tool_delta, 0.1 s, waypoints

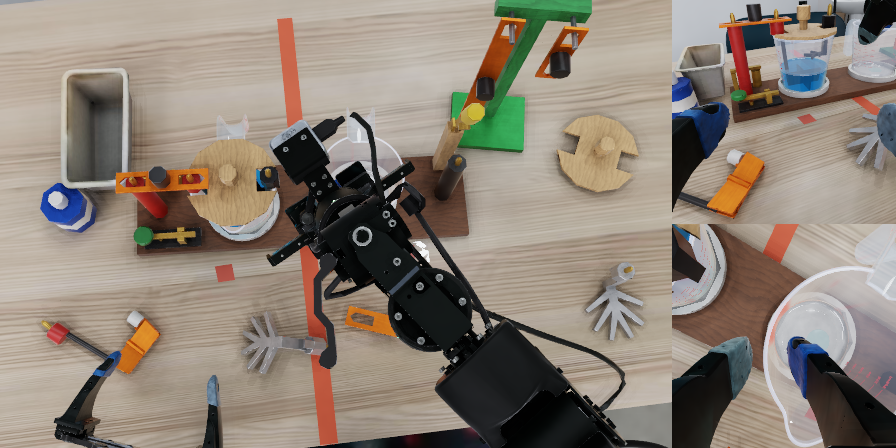R -9 726 212, -17 87 46, 83 -13 55, 20. L -175 723 26, 25 -6 97, 97 6 -24, 93. Camera 817, 0 97 25, 100 0 0

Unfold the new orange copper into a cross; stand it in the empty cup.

R498501481500500500502 L499489501505489492500
